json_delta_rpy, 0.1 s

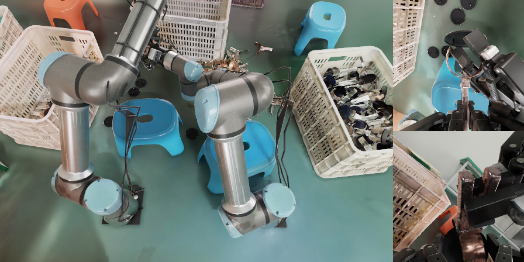R 628 242 325, 59 80 -11, 63 -38 68, 65. L 557 210 381, -48 16 -86, 18 -94 -28, 9. Camera -177 -20 1017, 48 1 -88, 2 -100 0

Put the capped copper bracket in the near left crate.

{"right": {"position": {"x": -1.5, "y": -0.7, "z": 0.9}, "grip": 0.28}, "left": {"position": {"x": -0.4, "y": -0.3, "z": 0.1}, "rotation": {"roll": 0.0, "pitch": 0.1, "yaw": 0.0}, "grip": 0.00}}
